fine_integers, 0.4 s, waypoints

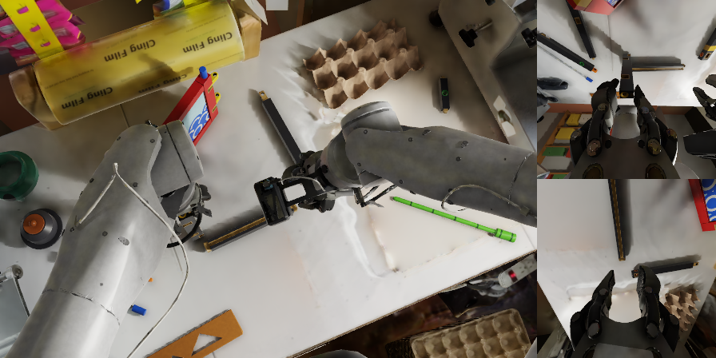R 441 -156 101, 15 36 -92, 99 -4 14, 39. L 463 36 159, 0 0 -100, 4 -100 0, 24. Camera 200 2 1063, 28 -12 -95, -39 -92 0
44140,-15633,10143,-20905,-20649,-5426,3901,46287,3612,15941,31378,673,61,2388

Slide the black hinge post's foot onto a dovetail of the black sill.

44000,-12276,1528,-20269,-21337,-2609,4036,46284,3607,15940,31382,680,69,816
